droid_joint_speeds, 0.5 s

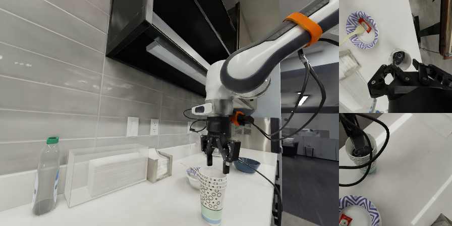R joints 10 -4 -3 -127 -1 123 -67, 512 67 163, 0 0 -100, -97 24 0, 63. Camera 316 453 299, 76 -65 8, -65 -75 6

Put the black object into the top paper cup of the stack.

[0.00, -0.08, 0.00, 0.16, 0.01, -0.24, -0.01, 0.00]
